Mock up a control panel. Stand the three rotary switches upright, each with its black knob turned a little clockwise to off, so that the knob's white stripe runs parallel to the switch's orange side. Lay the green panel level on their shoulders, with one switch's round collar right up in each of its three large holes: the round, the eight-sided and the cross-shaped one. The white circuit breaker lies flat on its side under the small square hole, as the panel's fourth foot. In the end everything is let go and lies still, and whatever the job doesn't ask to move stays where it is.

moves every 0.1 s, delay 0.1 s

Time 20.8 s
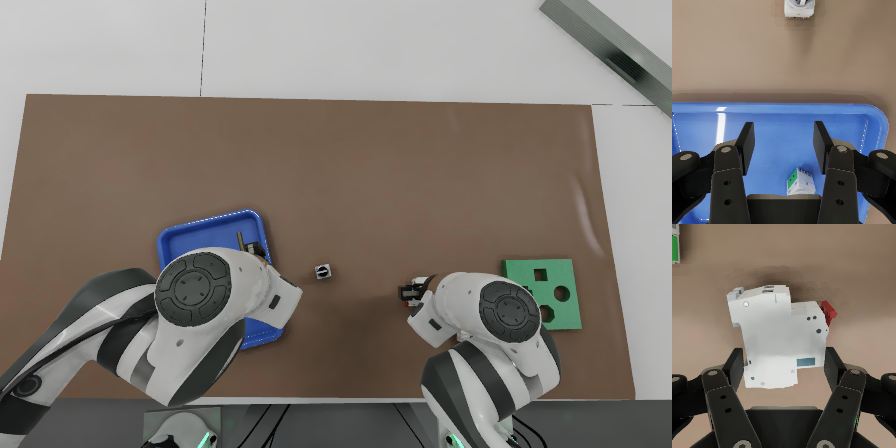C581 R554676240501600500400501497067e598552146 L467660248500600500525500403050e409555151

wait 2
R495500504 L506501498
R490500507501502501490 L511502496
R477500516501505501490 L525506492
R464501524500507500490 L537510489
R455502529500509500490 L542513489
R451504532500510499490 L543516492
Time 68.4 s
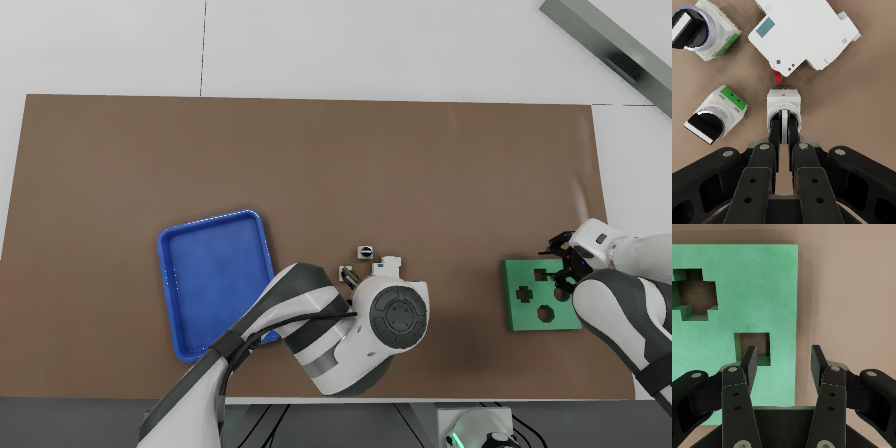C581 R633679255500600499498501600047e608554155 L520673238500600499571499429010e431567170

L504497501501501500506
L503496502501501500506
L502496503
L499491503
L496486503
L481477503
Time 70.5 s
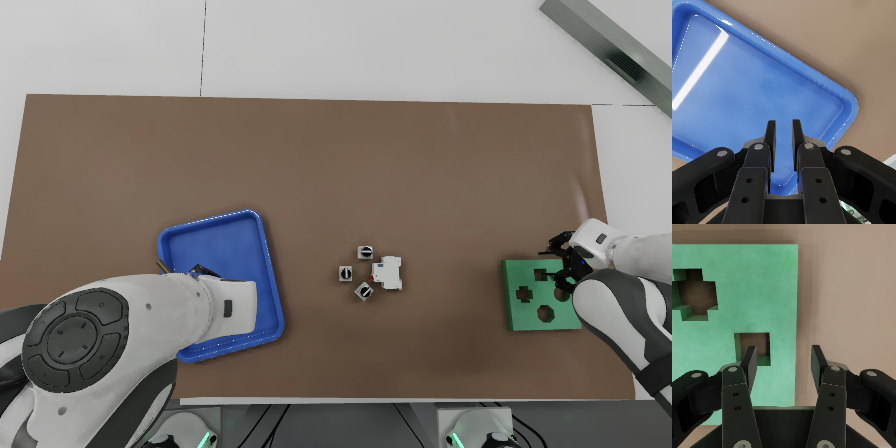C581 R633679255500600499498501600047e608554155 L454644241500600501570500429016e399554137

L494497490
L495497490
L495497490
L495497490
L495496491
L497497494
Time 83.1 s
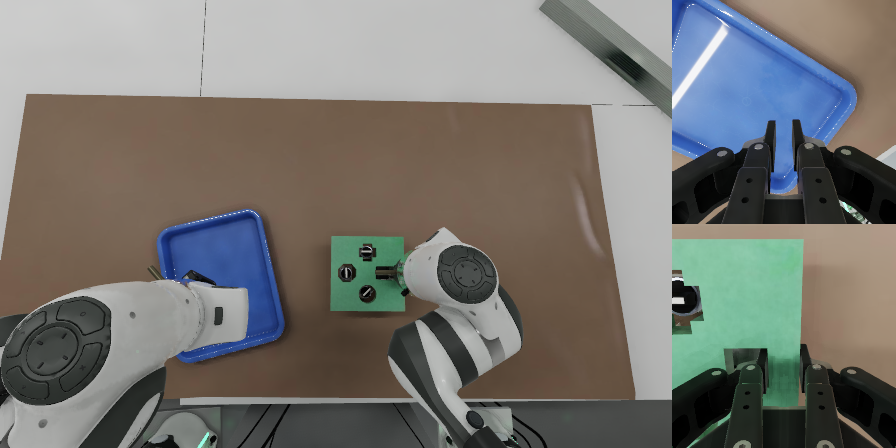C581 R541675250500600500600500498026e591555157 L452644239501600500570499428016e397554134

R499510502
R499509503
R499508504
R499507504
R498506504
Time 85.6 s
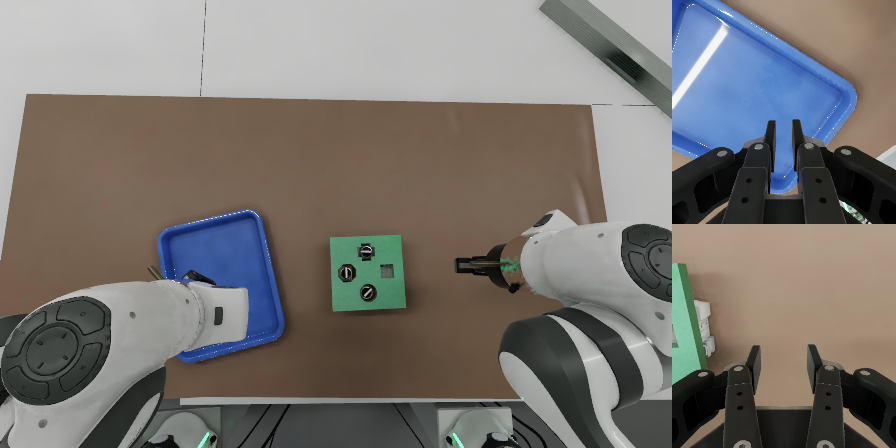C581 R575651254499600501600501498041e606552142 L452644239501600500570499428016e397554134

R512496486
R508497487
R507496487
R507496488
R507496488
R507496488
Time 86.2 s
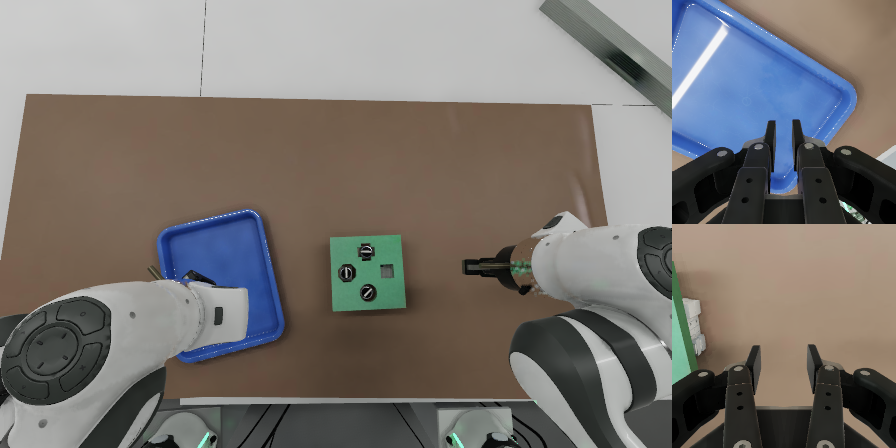C581 R577651253499600500600501498041e607552140 L452644239501600500570499428016e397554134

R506496489
R504496491
R501497494
R499499497
hold
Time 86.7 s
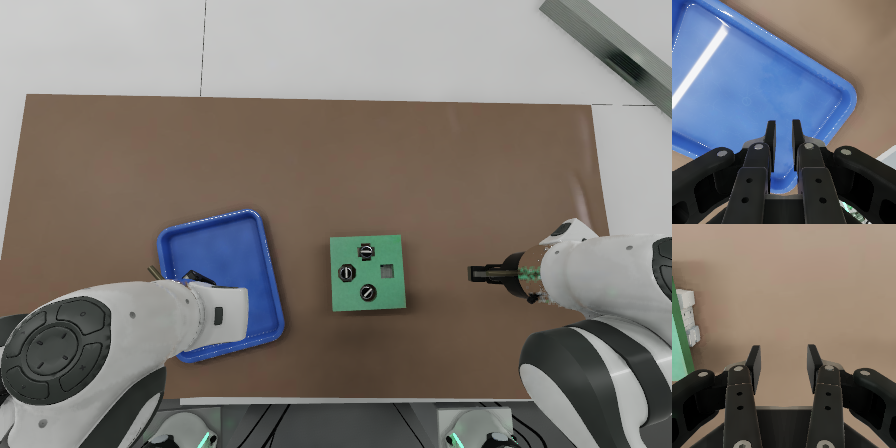C581 R579650250500600500600500499041e608552138 L452644239501600500570499428016e397554134

R499502502
R500502503
R500501503
R500501503
R500501503
R500501503
R500501503
R499501503
R499501503
R499501503
R499500503
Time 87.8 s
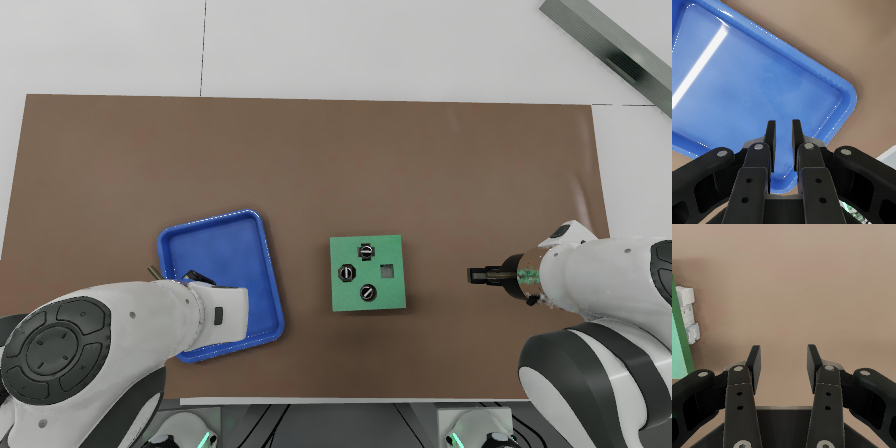C581 R579650249500600500600500499041e608552138 L452644239501600500570499428016e397554134

R499499503
R499499502
hold
hold
hold
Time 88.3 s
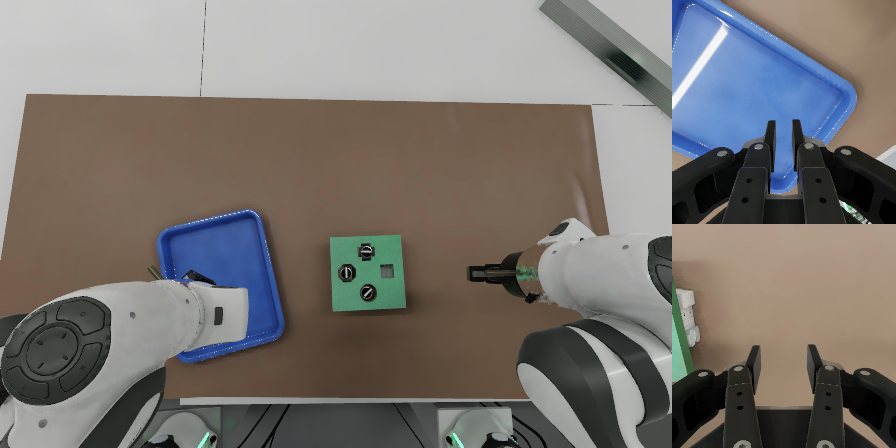C581 R579650250500600500600500499041e608552138 L452644239501600500570499428016e397554134

hold
hold
hold
hold
hold
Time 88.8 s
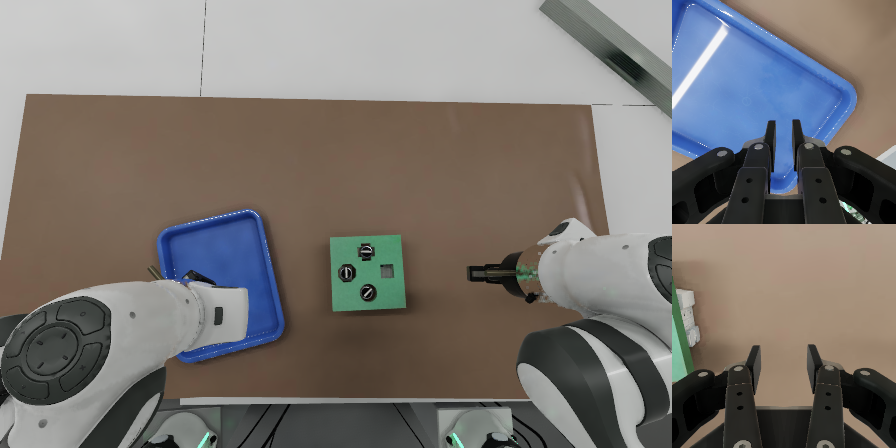C581 R579650250500600500600500499041e608552138 L452644239501600500570499428016e397554134

done
